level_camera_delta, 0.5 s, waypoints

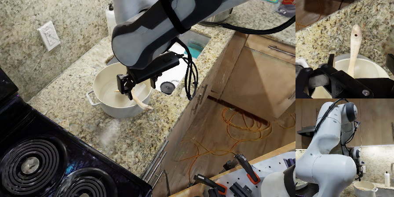R -19 571 448, 7 99 -11, -85 0 -53, 82. Camera 939, 0 80 60, 100 0 0

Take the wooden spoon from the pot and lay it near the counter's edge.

R500575507499501500473
